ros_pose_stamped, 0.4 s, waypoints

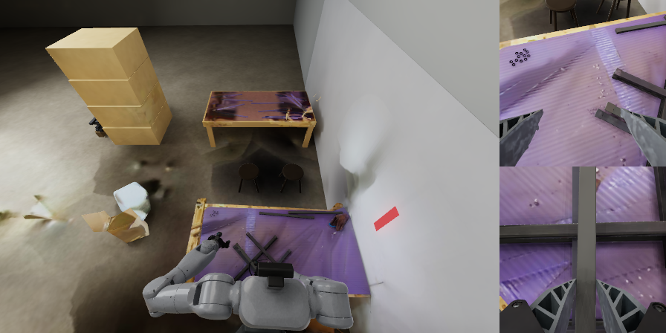R 210 46 77, 24 24 -94, 69 -72 0, 20. L 354 287 230, 54 -17 -83, -28 -96 2, 82. Camera -58 67 1539, 63 4 -78, 5 -100 -1
right_pose: {position: {x: 0.2104, y: 0.0461, z: 0.0772}, orientation: {x: -0.913, y: -0.369, z: -0.160, w: 0.066}}
right_gripper: {position: 0.0195}
left_pose: {position: {x: 0.3545, y: 0.2873, z: 0.2303}, orientation: {x: 0.946, y: -0.133, z: 0.291, w: 0.050}}
left_gripper: {position: 0.0825}

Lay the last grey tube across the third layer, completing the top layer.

right_pose: {position: {x: 0.2127, y: 0.0616, z: 0.0761}, orientation: {x: -0.907, y: -0.385, z: -0.159, w: 0.069}}
right_gripper: {position: 0.0000}
left_gripper: {position: 0.0826}
